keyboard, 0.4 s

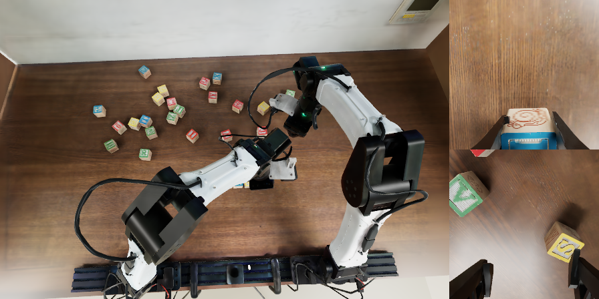R 221 704 346, 1 100 0, 52 0 85, 61. L 119 755 194, 28 96 4, 7 2 -100, 30. Camera 794, 0 93 36, 100 0 0

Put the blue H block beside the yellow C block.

L> s1 x11
